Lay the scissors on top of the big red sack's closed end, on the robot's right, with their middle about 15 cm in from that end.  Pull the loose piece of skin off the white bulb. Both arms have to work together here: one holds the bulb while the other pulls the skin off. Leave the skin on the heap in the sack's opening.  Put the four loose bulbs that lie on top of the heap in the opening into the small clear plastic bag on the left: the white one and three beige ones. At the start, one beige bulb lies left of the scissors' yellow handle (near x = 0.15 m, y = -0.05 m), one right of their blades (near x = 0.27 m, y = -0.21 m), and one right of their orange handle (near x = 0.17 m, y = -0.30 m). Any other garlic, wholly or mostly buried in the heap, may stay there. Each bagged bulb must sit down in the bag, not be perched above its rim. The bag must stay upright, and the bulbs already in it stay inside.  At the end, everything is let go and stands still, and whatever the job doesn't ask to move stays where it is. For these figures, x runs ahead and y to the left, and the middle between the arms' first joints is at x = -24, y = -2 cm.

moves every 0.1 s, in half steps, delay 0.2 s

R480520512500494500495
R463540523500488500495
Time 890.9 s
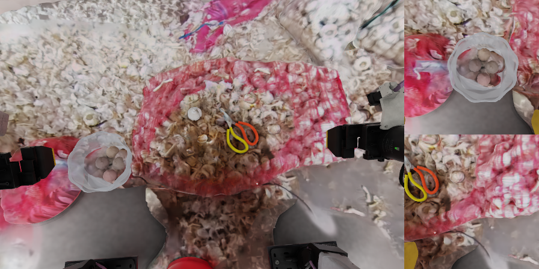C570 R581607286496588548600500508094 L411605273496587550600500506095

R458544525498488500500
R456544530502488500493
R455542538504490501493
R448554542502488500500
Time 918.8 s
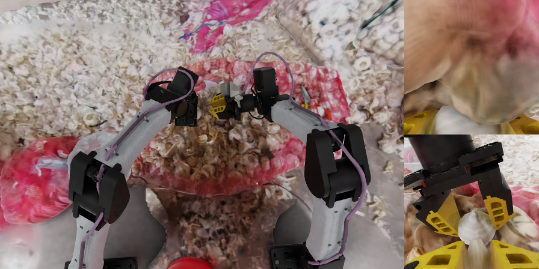C570 R506659329403526500500500600020 L493671329526592530502468595044

R500506502 L496504497
R500506502 L496504497
R500506500 L496504497
R500504500 L496504497
R500504500 L496504497
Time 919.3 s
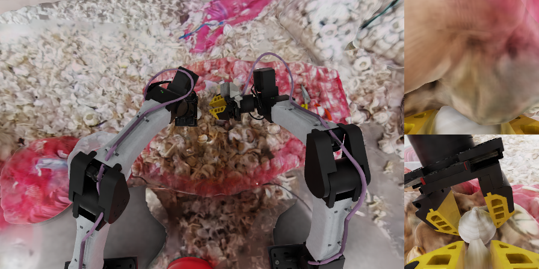C570 R506659329403526500501501600020 L493671329526592530502468595044

R500504500 L496504497
L496504497
L496504497
L496504497
R508510499493512489490 L491484491
R518514498491524479490 L484464484
R525516495488532472490 L477438475
R528496502492536471490 L470410466
R521474509499528478490 L474406466
R523474511499530476490 L477388473
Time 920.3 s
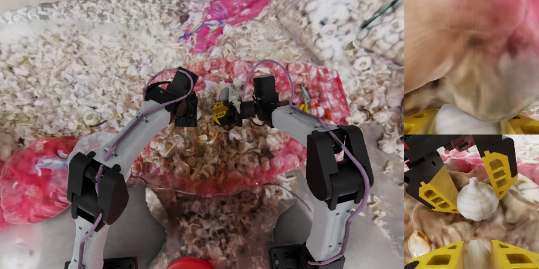C570 R509667327407537507511509599020 L493671328525592529502469595044

R525484507495534473490 L477378479507502495490
R531498498490538468490 L481394487509502495490
R533500496488540466490 L486410496509500493490
R533500498489542464490 L491426507511500493490
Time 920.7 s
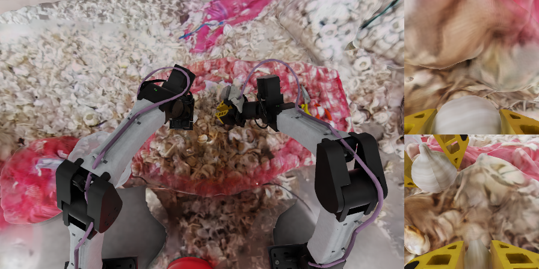C570 R513666328415549519527509596020 L490664322523594525504473596044

R534504501489542464490 L492432511511500491490
R534508499489544464490 L492432513513500492490
R534514499489544464490 L494430513513500492490
R534518499488540466490 L496436514513500492490
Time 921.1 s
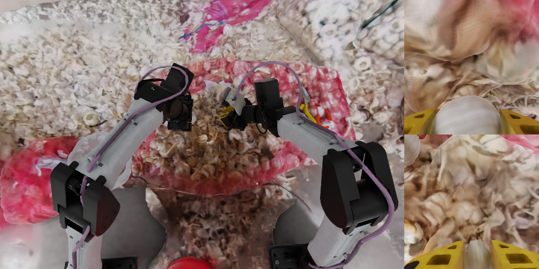C570 R517669327430564530546509588020 L489662321523594524504474597044

R530518500492536471490 L501450510511500493490
R528512502495530477490 L502478502
R522506501498524484490
R516504500500518488490 L502514498
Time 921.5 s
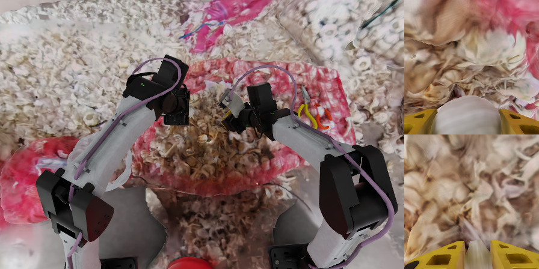C570 R521674326447577536562506579020 L488652323526592530503468595044

R512504500499514490490 L502516500
R508504499499512492490 L502514500
R508506499499510492490 L502514500
R506510497499510492490 L500514500
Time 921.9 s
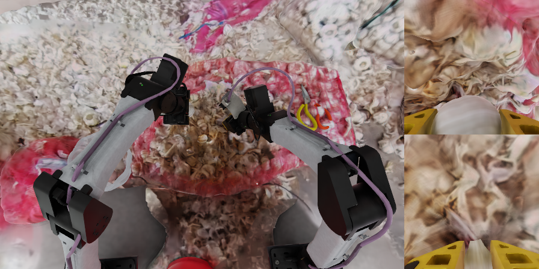C570 R523677326455581539568503573020 L488651323526591531503467595044

R506510497499508494490 L500514500
R504508497499506494490 L500514500
R502506498 L500514500
R502504498 L500514500
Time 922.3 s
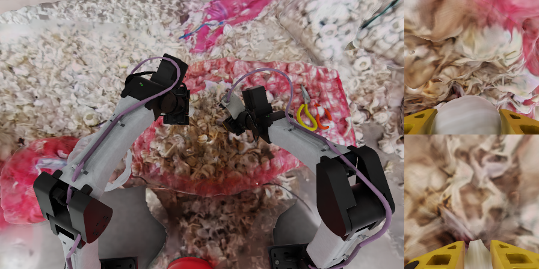C570 R524678326459582540571501570020 L488651323526591531503467595044

R501504496 L500514498
R501504496 L500512498
R499504496 L500510498
R499502496
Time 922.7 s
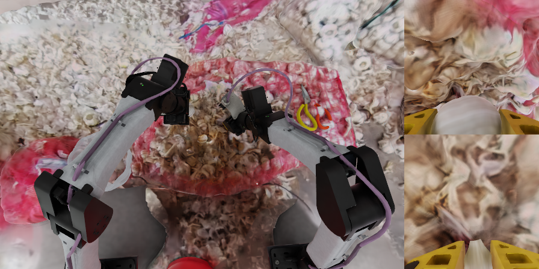C570 R524678326461583541572500569020 L488652323526592531503468595044

R500502498
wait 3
R502500500500500502514 L487496492499516504490
R502500500500500502513 L474494484501532508490
R500500500500500500511 L461492477501546510490
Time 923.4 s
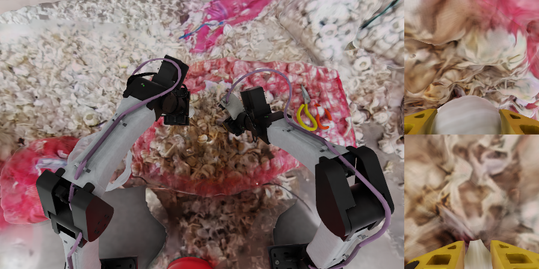C570 R524678326461583541572500569020 L488653323526592530503468595044

L451488471500552512490
R504468497 L451474471503554510490
R511440491 L458462470505556509490
R511432491 L469458474505546505490
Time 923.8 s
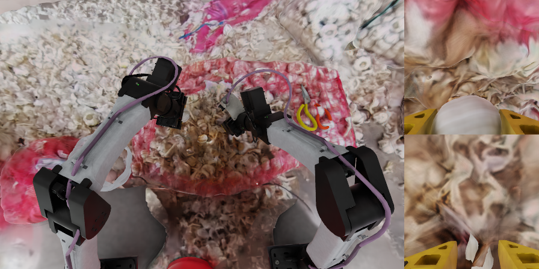C570 R524679326462583540572500569032 L483657321526594523523471593044

R519410490506494499500 L467454471507548505490
R531400492509490495500 L464452469507550505490
R550414490506480485507 L456452466507554507490
R560430490505470474507 L452452465507556509490
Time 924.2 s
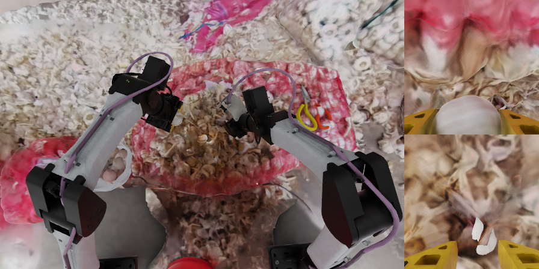C570 R526674322463585537572501570032 L478657318527595516545473585044

R567452483502462468510 L452456463507558509490
R574470475501458462506 L453456461505560509490
R580474472501456460509 L453456461507562509490
R584470475502454458506 L452454463507562509490
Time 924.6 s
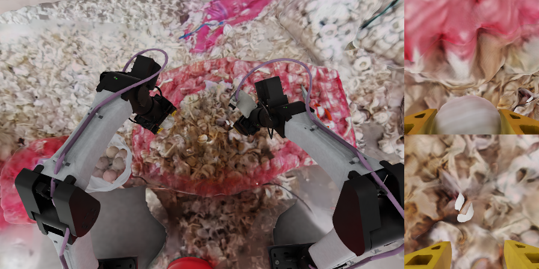C570 R535668321468589533563494577042 L472656315526596510566475571044

R584466479504454458509 L452452465509562509490
R583462481506454458506 L452452463509560509490
R584464479506454456509 L452452465509560509490
R586466477504454456506 L448454465509560511490
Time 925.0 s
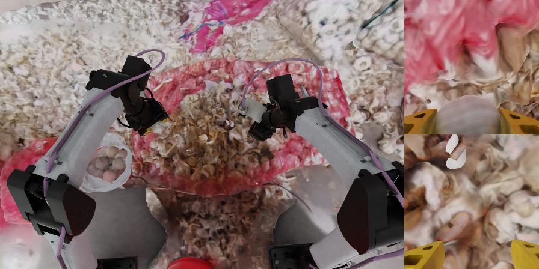C570 R547668317480595525545486588053 L466656311523597503584478549044

R582468479504456458507 L446460463508560513490
R580472478501458460505 L444464462508560513490
R555476481502470472500 L445464460508560513490
R534480484500480482500 L442464462508560513490
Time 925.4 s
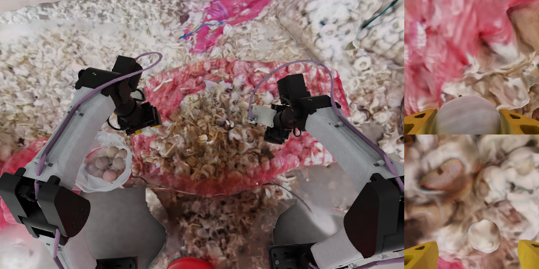C570 R558667315494597523523479595063 L460654307520598499595481523044

R518482486499488490500 L442464464508560513490
R511480489501492494500 L444466466508560513490
R509480491501494496500 L444466466506560513490
R509480493 L442468464506560515490
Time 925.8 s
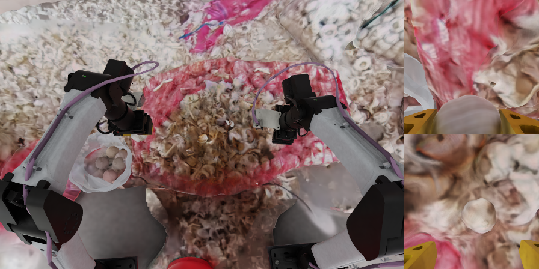C570 R563666314500597523512477597064 L453654303514599496599486495044

R507482493 L440470462506560515490
R504488497 L440470462508560515490
R502494498 L442470466508560513490
L443470472510560513490
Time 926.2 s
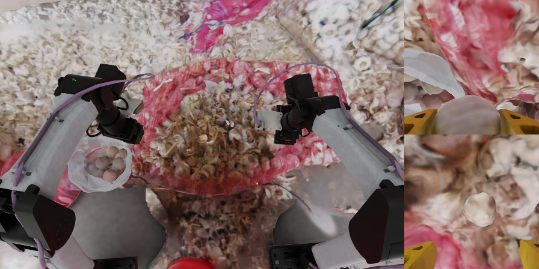C570 R564664313501597523510477597064 L445654299507600494594492468044

L445474475510558513490
L445476475510558513490
L433482469509546511490
L422484465507534507490
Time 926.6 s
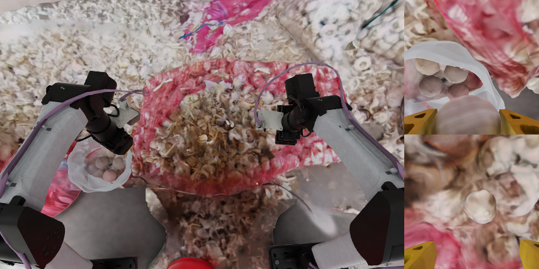C570 R564664313501597523509477597064 L437654294499600494582497443044

L424486468505524507490
L424492468505520505490
L428500466505520505490
L425506460503520504490
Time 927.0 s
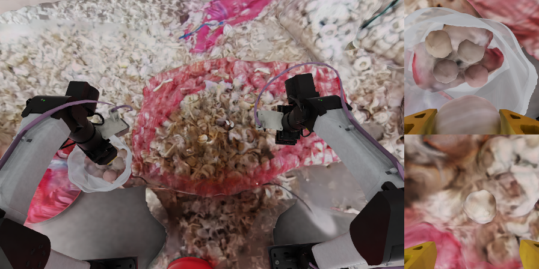C570 R564664313501597523509477597064 L426656288496600494573499431044

L443496474505516505490
L456504484507514505490
L463518489508514503490
L470534486506510503490
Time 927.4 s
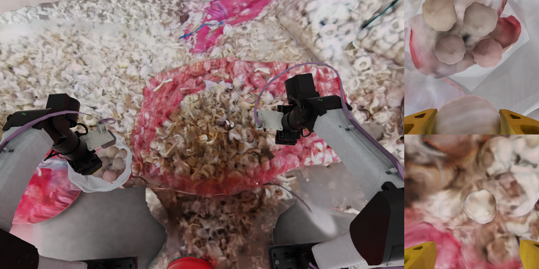C570 R564664313501597523509477597064 L416660283494600493568499427044

L473540492506506503490
L486540502510504503490
L491542509510502501490
L493528509508502501490
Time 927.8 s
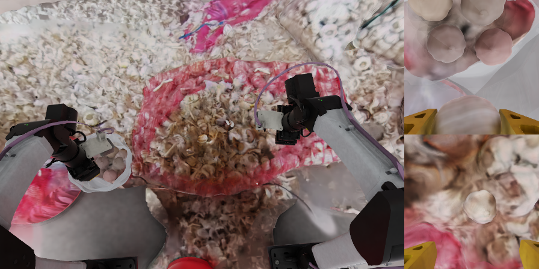C570 R564664313501597523509477597064 L412668280493599492565499424044

L493528509506500501490
L493528507
L494532501
L494528499
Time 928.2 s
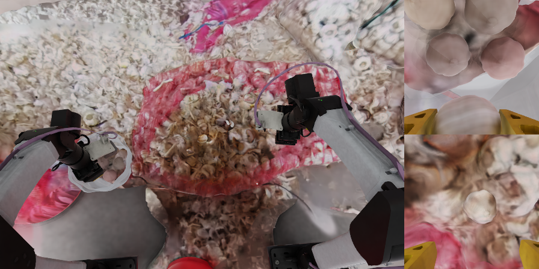C570 R564664313501597523509477597064 L412674281493600496564502423044

L494520501
L494516501
L496514499
L497516496
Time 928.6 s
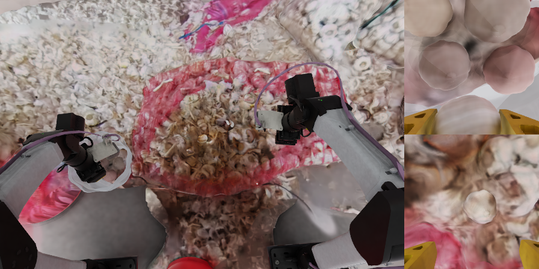C570 R564664313501597523509477597064 L412679281493600496564502423044

L497516496
L497514496
L497506496
L497502496
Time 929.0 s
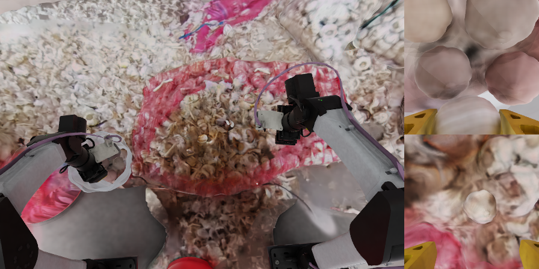C570 R564664313501597523509477597064 L412682281493600497564502423044

L497498496
L497498494
L497498492
L497498492
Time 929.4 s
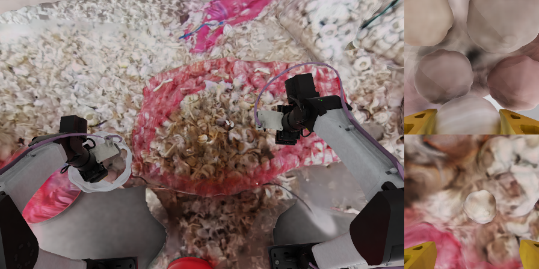C570 R564664313501597523509477597064 L412683281493600497564503423044

L497498492
L497498494
L499498494
L501498494
L501498496
hold
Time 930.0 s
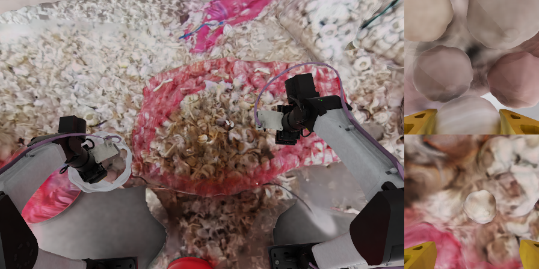C570 R564664313501597523509477597064 L411683281493600497565502424044

hold
hold
hold
L500498502502500500514
